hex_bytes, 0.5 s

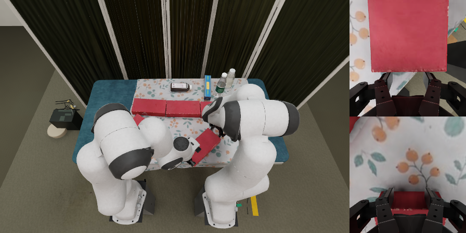R 264 1065 526, -13 99 -10, 67 1 -74, 51. L 70 1063 350, 13 98 11, 67 -1 -74, 51. Camera 1103, 0 85 52, 100 0 0

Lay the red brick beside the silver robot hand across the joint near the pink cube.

8087B64D78008008006588877AC4F280E7FB806658
